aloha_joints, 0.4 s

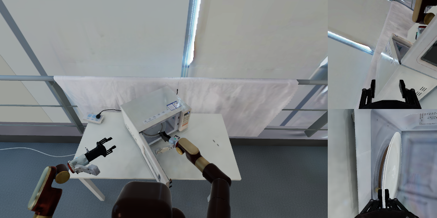R joints 62 21 -85 -49 -23 -11 1, 689 -25 66, 68 61 -41, 31 27 91, 5. L joints 23 55 -30 -119 -10 -25 -36, 431 241 351, 67 -74 -7, -36 -24 -90, 52. Camera -52 -39 1168, 68 -1 -74, 0 -100 2
[0.393, 0.966, -0.527, -2.077, -0.169, -0.437, -0.636, 0.73, 1.085, 0.367, -1.475, -0.848, -0.399, -0.193, 0.015, 0.07]

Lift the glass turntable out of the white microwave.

[0.393, 0.966, -0.527, -2.077, -0.169, -0.437, -0.636, 0.73, 1.067, 0.385, -1.473, -0.857, -0.406, -0.199, -0.044, 0.00]
